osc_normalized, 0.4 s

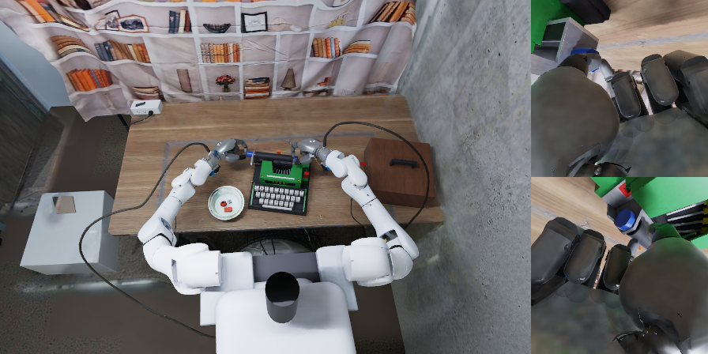R 552 -110 133, 2 37 -93, -100 -4 -4, 18, tips -45 -150 231, -44 -176 231, -14 -138 140, 5 -143 133, 20 -150 124. L 621 95 99, 2 -71 -71, 100 2 0, 0, tips -56 164 213, -58 169 214, -32 150 130, -9 154 129, 2 168 111. Camera -173 44 1332, 47 -2 -88, -6 -100 -1

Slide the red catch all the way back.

[-0.168, -0.193, -0.006, -0.089, -0.202, -0.164, 0.55, 0.000, 0.000, 0.000, 0.000, 0.000, 0.000, 0.000, 0.000, 0.000, 0.000, 0.000, 0.000, 0.000, 0.000, 0.000, -0.013, -0.082, 0.001, 0.000, 0.000, 0.000, 1.00, 0.000, 0.000, 0.000, 0.000, 0.000, 0.000, 0.000, 0.000, 0.000, 0.000, 0.000, 0.000, 0.000, 0.000, 0.000]
